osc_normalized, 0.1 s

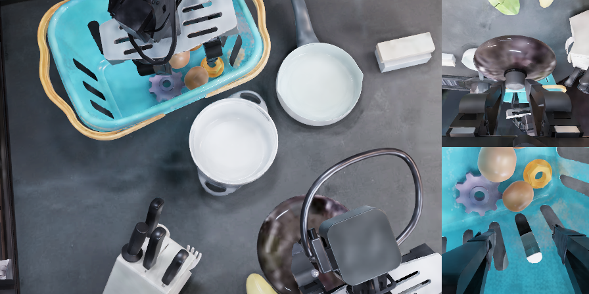R 160 -240 96, -16 -5 -99, -99 -4 17, 44. L 61 14 195, 18 -67 -72, 96 26 0, 26. Camera 159 38 771, -3 -23 -97, -99 15 0

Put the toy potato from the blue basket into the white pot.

[-0.001, -0.001, -0.019, 0.000, 0.000, 0.000, -0.41, 0.000, 0.000, 0.000, 0.000, 0.000, 0.000, 1.00]
